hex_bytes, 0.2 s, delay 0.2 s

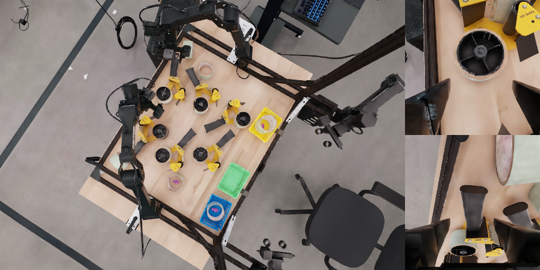R -147 999 462, -5 94 -34, 99 0 -16, 68. L -236 1000 256, 32 84 44, 78 3 -62, 69. Camera 1090, 0 100 8, 100 0 0

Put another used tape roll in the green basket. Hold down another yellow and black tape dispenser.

83680691E8008008002717B780B8ED7EF8017FB04F
